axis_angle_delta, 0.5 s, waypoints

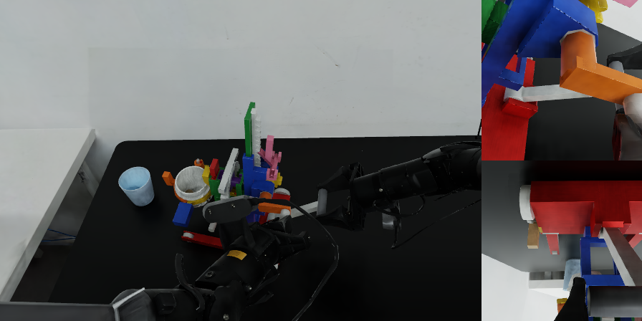R 357 -118 136, 19 74 -64, -97 25 0, 68. L 281 -27 196, 75 -50 -43, -21 -80 56, 15. Camera 20 25 635, 68 3 -73, -1 -100 -4

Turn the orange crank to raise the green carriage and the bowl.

right position: 0.3 -0.8 -0.5; rotation: -0.55 -0.02 -0.84 1.7; gripper: 2.7
left position: -0.2 0.9 -4.5; rotation: 0.61 0.79 0.05 3.0; gripper: 1.0
